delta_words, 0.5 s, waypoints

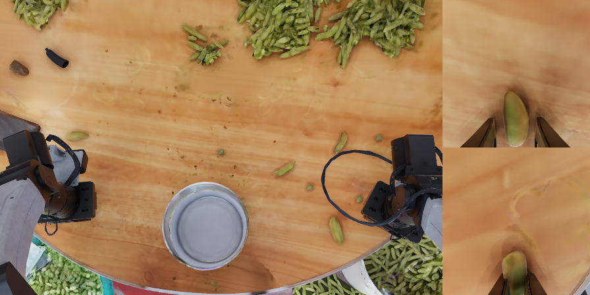R 250 823 87, 0 100 0, 85 0 -52, 12. L -321 823 108, 0 100 0, 100 0 9, 27. Camera 836, -6 96 27, 100 6 0

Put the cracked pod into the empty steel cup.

R left 49 up 60 near 2 tipaway 1 ccw 7 tipleft 2 close 4 L open 1
